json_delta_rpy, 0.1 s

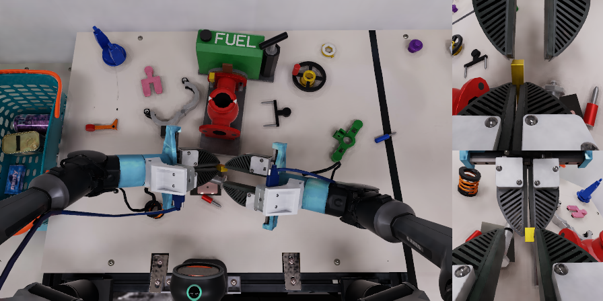R 237 -20 92, 28 88 -38, 89 -9 44, 28. L 261 18 73, 17 -82 -54, -90 9 -43, 3. Camera 106 -15 709, 28 1 -96, 0 -100 -1

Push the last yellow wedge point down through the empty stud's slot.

{"right": {"position": {"x": 0.3, "y": -0.3, "z": 0.5}}, "left": {"position": {"x": 0.2, "y": -0.4, "z": 0.2}, "rotation": {"roll": 0.0, "pitch": 0.0, "yaw": -0.2}, "grip": 0.00}}
